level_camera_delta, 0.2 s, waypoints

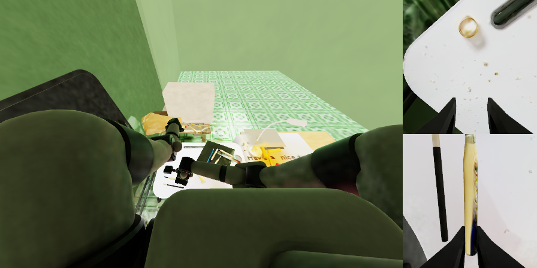R -120 688 272, -25 97 5, 21 0 98, 11. L -203 651 513, 0 100 1, 80 0 -60, 31. Base. Camera 726, 0 72 69, 100 0 0

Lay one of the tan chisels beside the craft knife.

R494504498500497500489 L500500500500500500501 B500500500
